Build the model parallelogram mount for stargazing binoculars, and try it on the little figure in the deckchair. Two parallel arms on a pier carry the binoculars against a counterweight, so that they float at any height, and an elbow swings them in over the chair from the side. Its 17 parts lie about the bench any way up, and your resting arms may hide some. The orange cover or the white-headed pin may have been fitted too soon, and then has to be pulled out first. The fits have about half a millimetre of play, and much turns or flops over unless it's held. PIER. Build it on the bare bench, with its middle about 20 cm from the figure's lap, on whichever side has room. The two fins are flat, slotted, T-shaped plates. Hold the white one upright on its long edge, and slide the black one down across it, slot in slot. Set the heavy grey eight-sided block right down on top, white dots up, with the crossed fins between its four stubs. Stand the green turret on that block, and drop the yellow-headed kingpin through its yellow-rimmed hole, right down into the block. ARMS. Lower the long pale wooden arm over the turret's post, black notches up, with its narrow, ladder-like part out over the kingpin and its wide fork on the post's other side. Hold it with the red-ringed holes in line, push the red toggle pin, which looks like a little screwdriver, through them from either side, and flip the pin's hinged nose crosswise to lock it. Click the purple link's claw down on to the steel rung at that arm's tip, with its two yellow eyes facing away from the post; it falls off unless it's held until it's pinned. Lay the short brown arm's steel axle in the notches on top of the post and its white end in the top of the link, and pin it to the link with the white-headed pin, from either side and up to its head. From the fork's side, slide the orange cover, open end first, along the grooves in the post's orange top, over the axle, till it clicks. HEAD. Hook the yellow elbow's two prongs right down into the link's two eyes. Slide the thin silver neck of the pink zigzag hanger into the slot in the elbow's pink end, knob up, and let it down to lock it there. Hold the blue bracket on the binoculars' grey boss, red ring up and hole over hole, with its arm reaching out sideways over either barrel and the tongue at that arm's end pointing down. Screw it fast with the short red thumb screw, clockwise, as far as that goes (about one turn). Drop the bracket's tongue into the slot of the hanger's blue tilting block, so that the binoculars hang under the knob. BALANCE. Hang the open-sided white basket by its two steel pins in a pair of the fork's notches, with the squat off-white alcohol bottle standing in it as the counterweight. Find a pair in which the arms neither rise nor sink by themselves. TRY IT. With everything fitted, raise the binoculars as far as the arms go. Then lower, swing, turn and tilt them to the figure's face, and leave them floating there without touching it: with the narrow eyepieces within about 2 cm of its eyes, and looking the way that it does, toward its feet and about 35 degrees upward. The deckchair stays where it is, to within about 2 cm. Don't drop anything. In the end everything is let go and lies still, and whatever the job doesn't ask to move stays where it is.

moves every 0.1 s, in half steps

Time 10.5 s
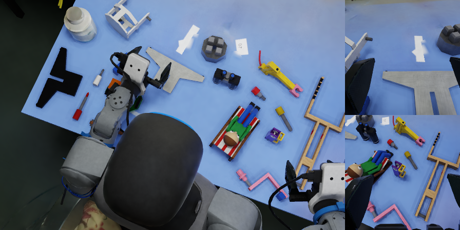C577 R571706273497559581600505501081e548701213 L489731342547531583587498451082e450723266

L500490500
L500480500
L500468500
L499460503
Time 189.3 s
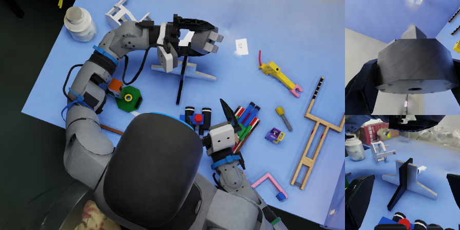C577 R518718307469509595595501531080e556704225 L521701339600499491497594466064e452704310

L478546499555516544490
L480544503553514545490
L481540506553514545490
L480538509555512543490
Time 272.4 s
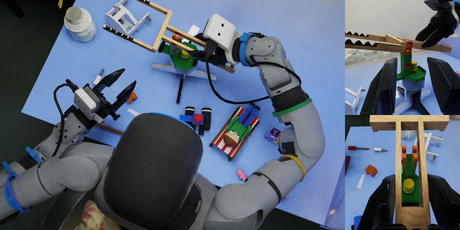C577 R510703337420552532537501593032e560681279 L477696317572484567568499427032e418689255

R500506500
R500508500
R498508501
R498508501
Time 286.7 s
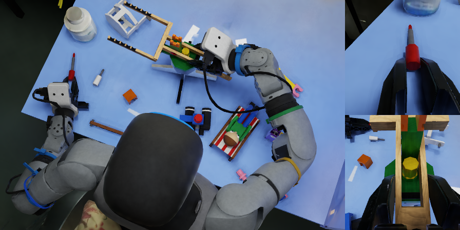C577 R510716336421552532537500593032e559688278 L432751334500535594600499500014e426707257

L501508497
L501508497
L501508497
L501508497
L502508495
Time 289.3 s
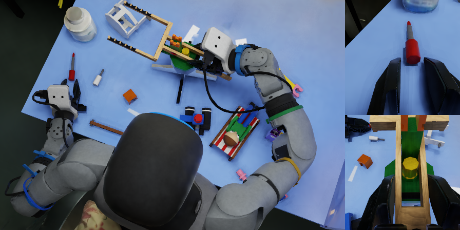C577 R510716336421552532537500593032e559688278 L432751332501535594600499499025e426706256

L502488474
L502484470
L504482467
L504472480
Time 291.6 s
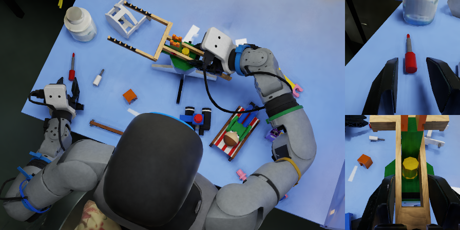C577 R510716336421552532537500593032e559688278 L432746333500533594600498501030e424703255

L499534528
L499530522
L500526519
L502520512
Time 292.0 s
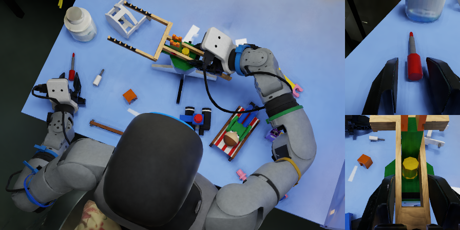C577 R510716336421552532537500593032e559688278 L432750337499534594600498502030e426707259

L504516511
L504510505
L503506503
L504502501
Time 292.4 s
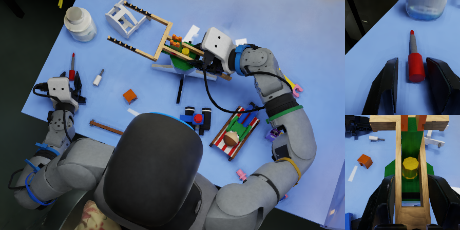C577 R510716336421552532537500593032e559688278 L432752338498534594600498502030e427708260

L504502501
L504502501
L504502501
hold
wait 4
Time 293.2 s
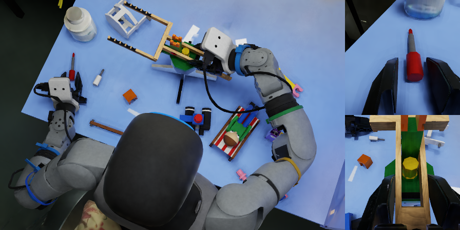C577 R510716336421552532537500593032e559688278 L432752338499535594600499501030e427709260

L500500500500500500469
L500500500500500500469
L500500500500500500482
L500500500500500500486
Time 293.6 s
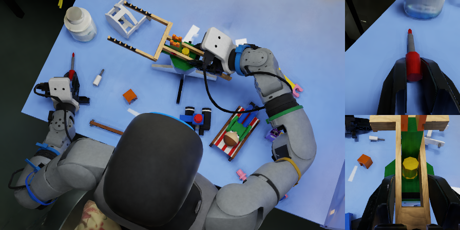C577 R510716336421552532537500593032e559688278 L432752338499535594600499501014e427708260

L500500500500500500486
L498500501500500500486
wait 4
L500488500
L500478500
L500464500
L499458503
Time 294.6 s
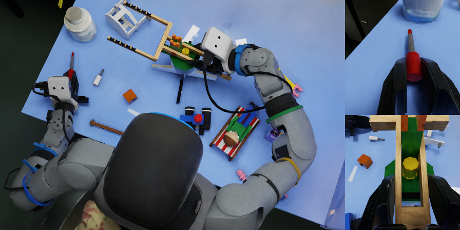C577 R510716336421552532537500593032e559688278 L432749337500535594600500500014e425706259

L509458490502500493490
L523458480502502489490
L544456455500506477490
L560452439500508468490
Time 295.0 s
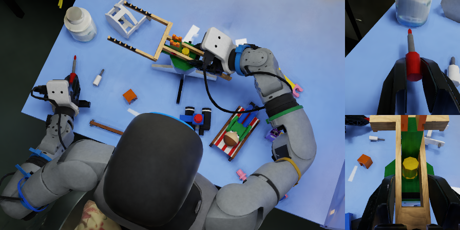C577 R510716336421552532537500593032e559688278 L436743331504537593600492499014e423700254

L577446421498510458490
L587444413498512452490
L594446415498514450490
L594448423500512449490
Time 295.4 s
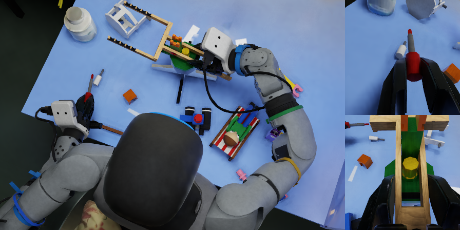C577 R510716336421552532537500593032e559688278 L449735316519537591594467493014e424692243

L598448439498512450490e525472456
L597450450497512448490
L600448470495516449490
L600452483493516449490
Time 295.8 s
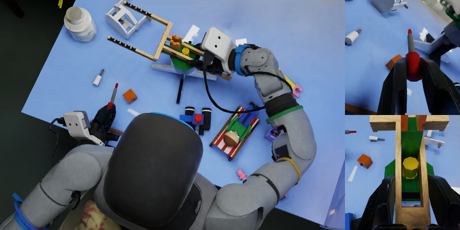C577 R510716336421552532537500593032e559688278 L465727309536530588580442487014e427690239

L599452506491514448490
L600452521490512446490
L600452533490514446490
L597456537488514447490
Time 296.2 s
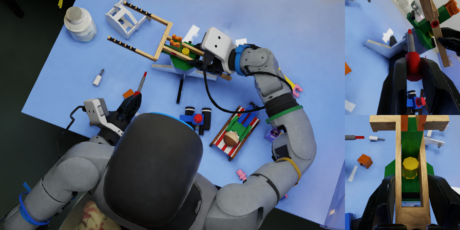C577 R510716336421552532537500593032e559688278 L482719315550519584559421483014e428700245

L583464533487512456490
L570472525487510462490
L549482513489508474490
L536488507492508482490
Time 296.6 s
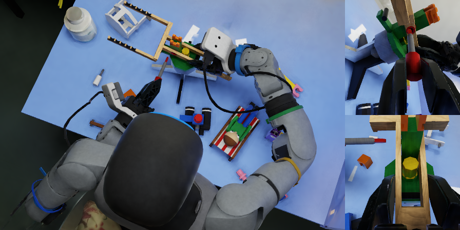C577 R510716336421552532537500593032e559688278 L492714321557512581542411484015e432711253

L521498499492506490490
L514496497496504493490
L507498496
L507496496
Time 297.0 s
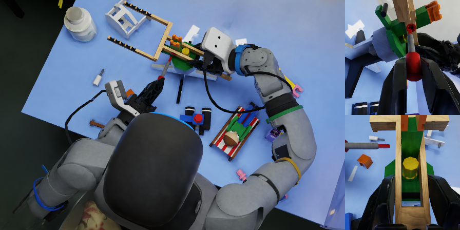C577 R510716336421552532537500593032e559688278 L493714321558512580540409485015e433712255

L506496494
L506494494
L505494496
L503494497
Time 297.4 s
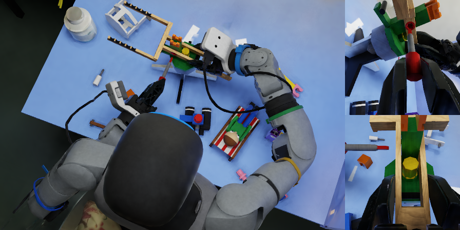C577 R510716336421552532537500593032e559688278 L494714320559512580539409485015e433712255

L502496499
hold
hold
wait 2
L501502502500498500490
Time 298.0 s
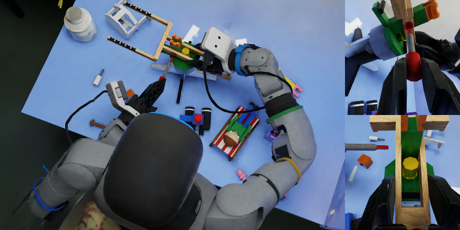C577 R510716336421552532537500593032e559688278 L494713320559512580538409485015e433713255

L500502506501498497490
L500502506
L499504509501498497490
L498504507
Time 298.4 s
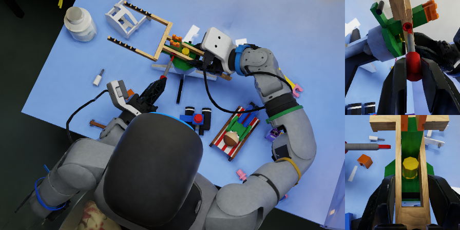C577 R510716336421552532537500593032e559688278 L495713321559510580536408485015e434713255

L498504505
L497502503
L497502503
L497502503
L497502503
L497502503
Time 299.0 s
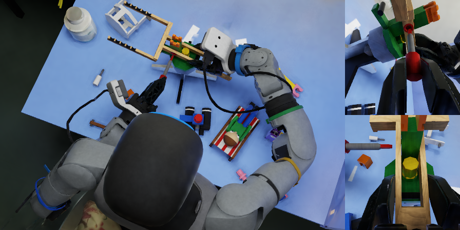C577 R510716336421552532537500593032e559688278 L494713322559510580536408485015e434713255

hold
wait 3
R500500500498502501490
R498498501
hold
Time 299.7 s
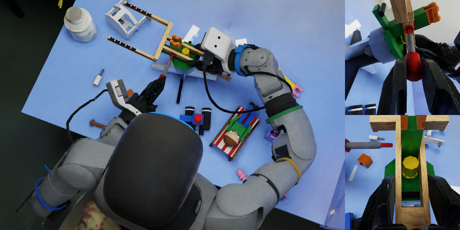C577 R510717336421552532538501593032e559688278 L494713322558510581536408485015e434713255

hold
hold
hold
L502500506
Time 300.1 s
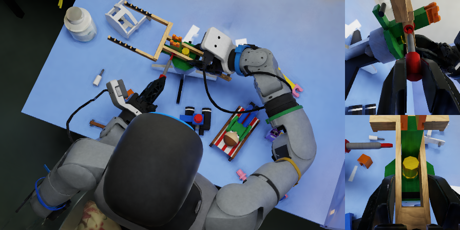C577 R510717336421552532538501592032e559688278 L494713322558510581536408485015e434714255

L504500511499500503490
L503500509
L504502507
L505502509
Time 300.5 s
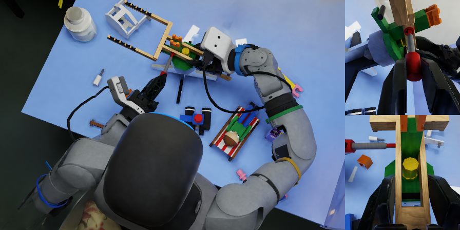C577 R510716337421552532538501592032e559688278 L495713324558511581537408485015e435715258

L506502511
L505502513
L505502515
L505502513
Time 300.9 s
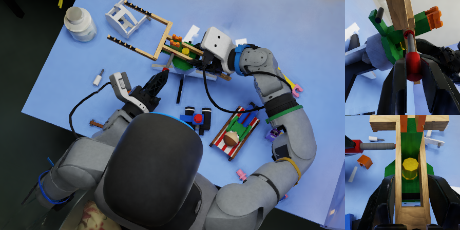C577 R510716337421552532538501592032e559688278 L496713326559511580537408485015e436716260

L505502513
L505502515
L505500515
L505500513
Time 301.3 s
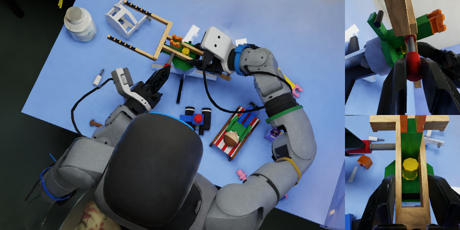C577 R510716337421552532538501592032e559688278 L497713328559511580537408485015e437717263

L505500515
L505500513
L503500516
L503500516
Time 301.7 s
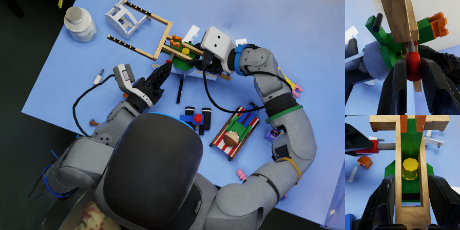C577 R510716337421552532538501592032e559688278 L498713331559511580537408485015e438718265

L505500515
L505500515
L505500515
L503500514
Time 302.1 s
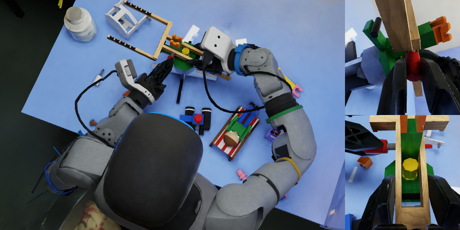C577 R510716337421552532538501592032e559688278 L499713333559511580537408485015e439719268

L502500512
L502500512
L503500514
L502500512
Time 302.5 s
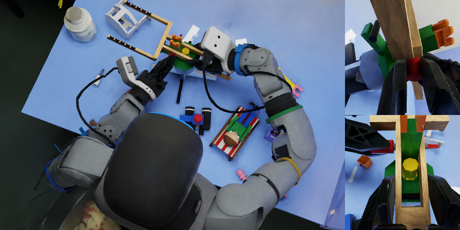C577 R510716337421552532538501592032e559688278 L500713335559511580537408485015e439720270

L501500508
L499500504
L499500504
L499500504
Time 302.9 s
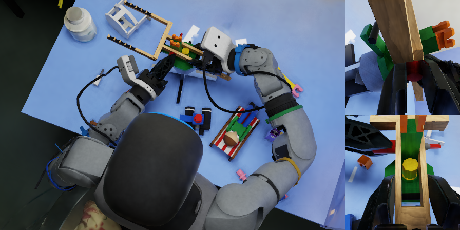C577 R510716337421552532538501592032e559688278 L500713335559511580537408485015e440720270

hold
hold
hold
R500502500500500500514
R500502500500500500514
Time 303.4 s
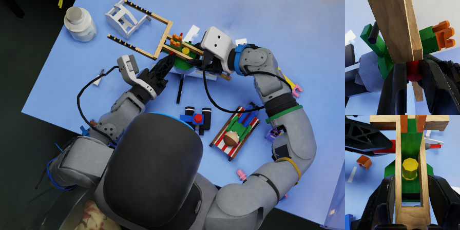C577 R510716337421552533538501592038e559688278 L500713335559511580537408485015e440720270

R500502500500500500512
R502502499
hold
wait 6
R508494497
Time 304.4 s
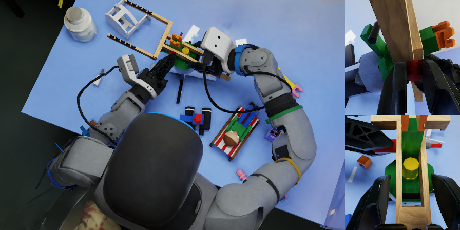C577 R510716337421552533539501592045e559688278 L500713335559511580537408485015e440720270

R516488492
R524484490
R523480488
R524474490503498501500
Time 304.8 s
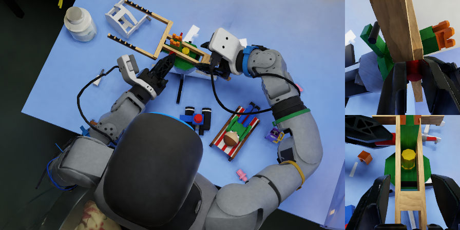C577 R515714335422553533539500592045e561687276 L500713335559511580537408485015e440720270

R526470491504496501500
R511472502513492495500
R497472516520488491500
R484474533531482479500
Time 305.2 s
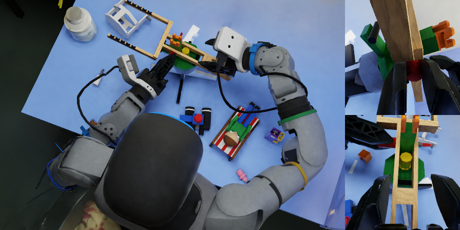C577 R516710336422553533534491594045e562684276 L500713335559511580537408486015e440720271

R478478539539476472500
R474484541539474466500
R478490539536474462500
R481496532528478463500
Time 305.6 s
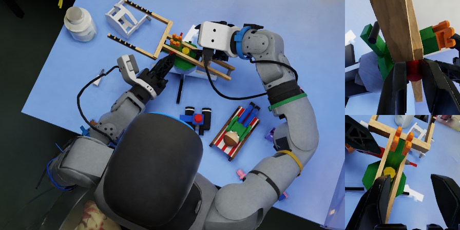C577 R512706343427560533514466593045e557681282 L500713335559511580537408486015e440720271

R486502526521482468500
R493504515513490476500
R495504510509492482500
R498502507505496490500
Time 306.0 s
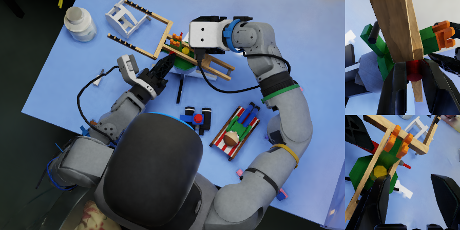C577 R510707345433567533502457590045e554679285 L500713335559511580537408486015e440720271

R498498505
hold
R499496503
R499496503
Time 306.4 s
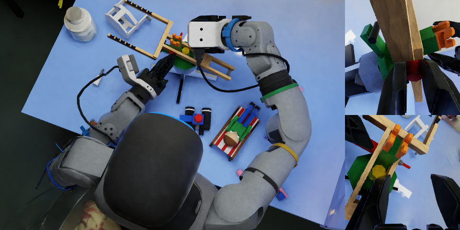C577 R510707345434568533501457590045e554678286 L500713336559511580537408486015e440720271

R499496503
hold
hold
hold
hold
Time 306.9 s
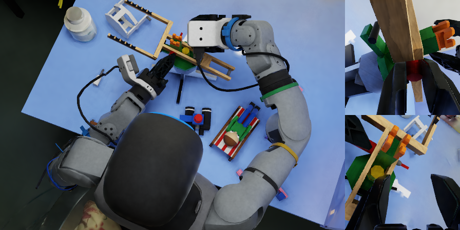C577 R510707346434568533501457590045e553678286 L500713336559511580537408486015e440720271

R500500500500500500460
R500500500500500500460
R500500500500500500469
R500500500500500500489
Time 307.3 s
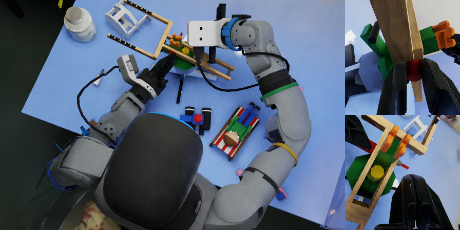C577 R510707346434568533501457590000e553678286 L500713336559511580537408486015e440720271

hold
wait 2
R494506502
R487514506
R484518508
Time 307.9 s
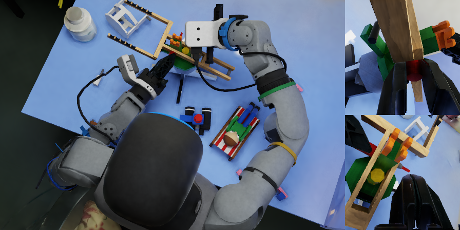C577 R508708346434568532500457590000e552679287 L500713336559511580537408486015e440720271

R486518509502500499500
R490514508
R492514507
R498508505
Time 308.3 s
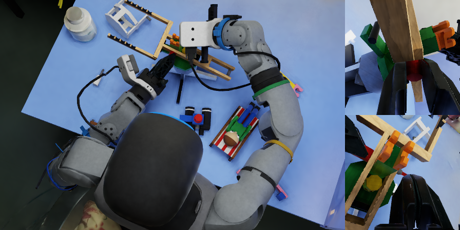C577 R506710347434568533499456590000e550680288 L500713336559511580537408486015e440720271

R501506502
hold
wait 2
R500504500
R498506501
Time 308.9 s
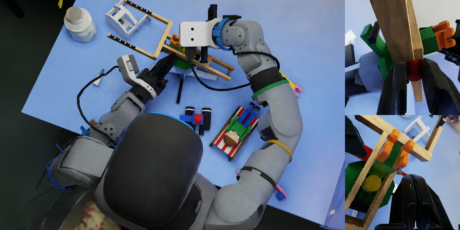C577 R506711347434568533500456590000e550680288 L500713336559511580537408486015e440720271

R498508501
R496508501
R499508503
R497508503
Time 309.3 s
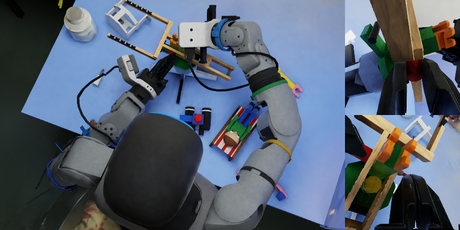C577 R505712348434568533500456590000e550680288 L500713336559511580537408486015e440720271

R497510503
R496510501
R499508503
R499508503
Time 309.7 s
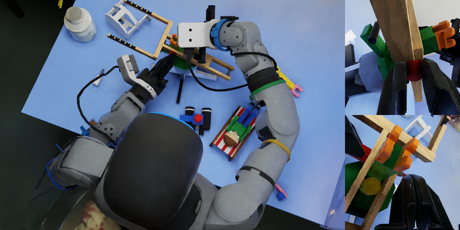C577 R505713348434567533500456590000e549681288 L500713336559511580537408486015e440720271

R499510503
R499510503
R497510503
R496510501
